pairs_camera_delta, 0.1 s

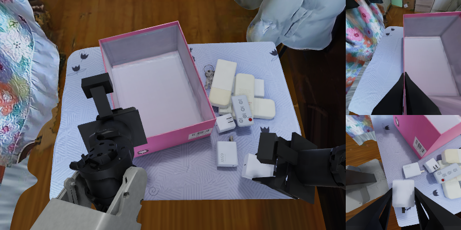R 174 105 462, -50 20 84, 28 -88 37, 47. L -118 4 481, -19 -34 92, 96 -26 11, 3. Base. Camera 551, -1 -40 -92

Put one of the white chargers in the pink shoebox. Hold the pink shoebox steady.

R: position x=+0 y=-1 z=-1 rotation rx=-0.1 ry=-0.1 rz=+0.2 grip=-45 | L: grip=-3 | base forward=+0 left=+0 turn_left=+0.0
